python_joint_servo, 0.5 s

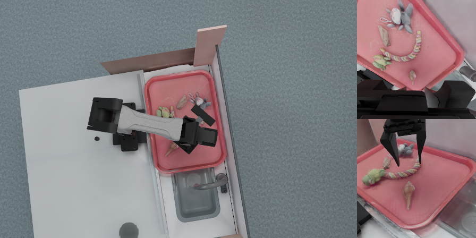R joints -15 84 59 -64 -1 -60, 205 -90 103, 2 1 -100, 71 -71 1, 51. Camera 203 -109 1168, 0 11 -99, 100 -8 0
arm.servo_j([-0.255, 1.464, 1.021, -1.111, -0.016, -1.041])
arm.gripper.move(0.051)

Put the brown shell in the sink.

arm.servo_j([-0.263, 1.483, 0.996, -1.110, -0.009, -1.061])
arm.gripper.move(0.052)
